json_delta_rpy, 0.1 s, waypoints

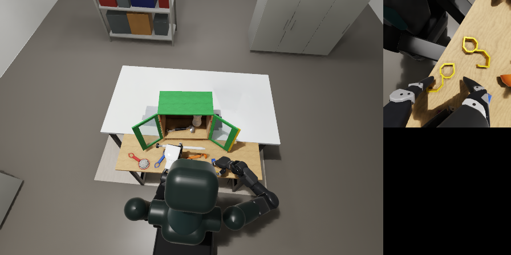R 307 -159 36, -18 30 -94, 84 54 1, 46, tips 22 63 204, 17 127 203, 3 69 135, -20 76 137, -43 84 138. L 395 60 172, 74 -39 -55, 61 5 79, 15, tips 7 93 183, 9 131 179, 20 97 133, 42 104 129, 65 111 125. Camera -82 -16 1277, 49 2 -87, 9 -100 2

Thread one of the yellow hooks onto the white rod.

{"right": {"position": {"x": -0.1, "y": -0.9, "z": -0.3}, "rotation": {"roll": -0.8, "pitch": -0.2, "yaw": 0.8}, "grip": 0.48, "thumb": {"thumb_x": -0.1, "thumb_y": 0.8, "thumb_z": 0.0}, "index": {"index_x": 0.0, "index_y": -0.1, "index_z": 0.0}}, "left": {"position": {"x": 0.2, "y": 0.2, "z": -0.1}, "rotation": {"roll": 0.2, "pitch": 0.0, "yaw": 0.3}, "grip": 0.00, "thumb": {"thumb_x": 0.0, "thumb_y": -0.2, "thumb_z": 0.0}, "index": {"index_x": 0.0, "index_y": -0.1, "index_z": 0.0}}}
